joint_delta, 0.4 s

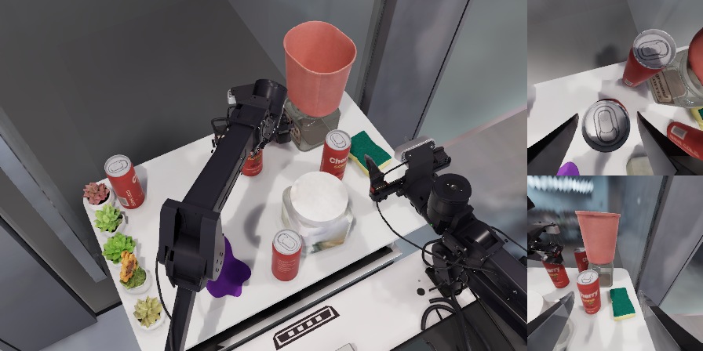R joints 7 2 0 -3 10 -2, 244 -304 186, 99 -7 -14, -6 -100 6, 87. L joints -47 138 129 -50 -22 -27, 447 -90 130, 53 -10 -84, -23 -97 -3, 86. Camera -153 191 1035, 47 -25 -85, -47 -88 0

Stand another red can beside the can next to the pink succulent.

L502497472536501503501
